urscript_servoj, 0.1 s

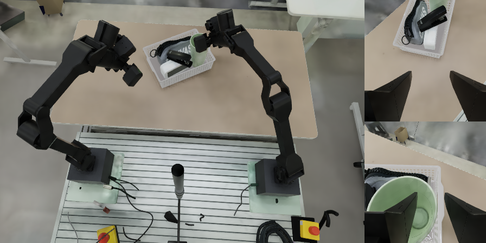R joints 30 139 133 -33 -5 1, 558 -65 159, 62 46 -64, 54 -84 -8, 38. L joints -28 87 90 -59 5 19, 332 216 249, 46 -34 -82, -72 -69 -11, 54. Camera -164 1 965, 37 2 -93, 6 -100 1
servoj([0.5290, 2.4329, 2.3190, -0.5816, -0.0859, 0.0258]) # right
rq_move(142) # right
servoj([-0.4838, 1.5171, 1.5716, -1.0214, 0.0885, 0.3266]) # left
rq_move(94) # left

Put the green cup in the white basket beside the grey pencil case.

servoj([0.5309, 2.3616, 2.2442, -0.5792, -0.0837, 0.0269]) # right
rq_move(132) # right
rq_move(91) # left
